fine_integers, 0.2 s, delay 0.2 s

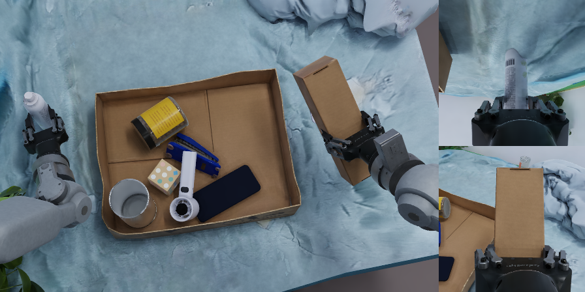R 463 -293 220, 76 14 -63, 29 -95 13, 73. L 672 336 101, 90 17 -40, -19 98 0, 44. Camera 99 35 1261, 33 -7 -94, -21 -98 0
46331,-29346,22024,-27919,-5032,-13404,7284,67188,33588,10147,-1877,19727,1162,4389

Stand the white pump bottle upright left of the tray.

46331,-29346,22024,-27918,-5022,-13415,6595,67186,33779,10245,-1911,19699,1188,6528
